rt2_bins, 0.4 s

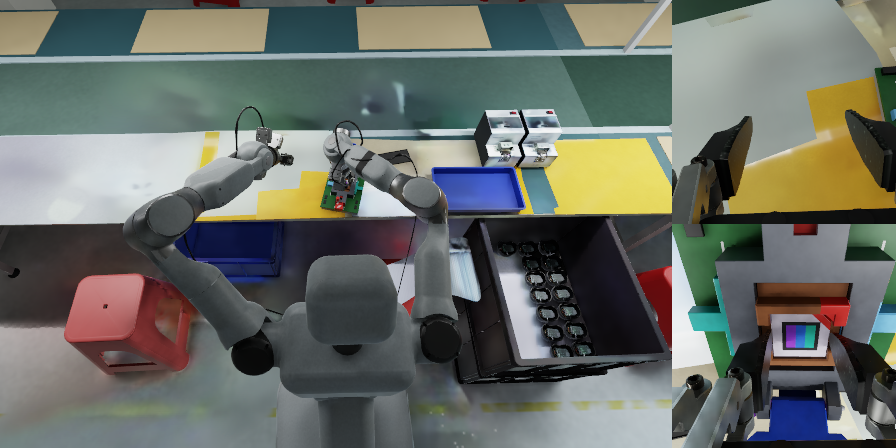R 672 -23 57, 26 -8 -96, 23 97 -2, 41. L 668 203 219, 59 -12 -80, -22 -98 -1, 60. Camera -160 26 1257, 47 -1 -88, -2 -100 0

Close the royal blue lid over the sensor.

0 113 119 163 129 123 128 153 139 86 137 127 122 127 101
